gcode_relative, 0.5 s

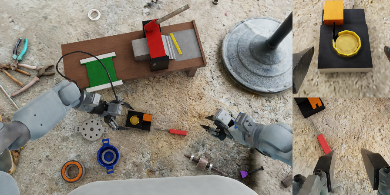R 319 -219 156, 38 49 -78, 78 -62 -1, 35. L 370 57 45, -18 -72 -67, -97 23 1, 85. Camera 104 7 1197, 29 -2 -96, -5 -100 0

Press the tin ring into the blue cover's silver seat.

T1 G91 G1 X1.1 Y-20.7 Z26.3 A-3.4 B1.5 C-6.0 S36.3
T2 G91 G1 X0.6 Y-1.9 Z7.3 A3.5 B-3.6 C-6.2 S86.1
